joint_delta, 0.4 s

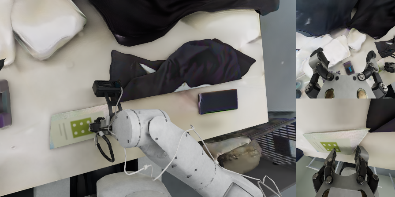R joints -79 -90 38 -90 -73 51 88, 180 80 18, -13 22 -97, 1 -98 -22, 60. L joints 110 -79 -122 -133 51 -29 -60, 358 343 270, 79 -23 -57, -27 -96 0, 120. Camera 306 189 705, -6 -35 -93, 2 -94 35

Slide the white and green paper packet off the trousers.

R510476488528502492497500
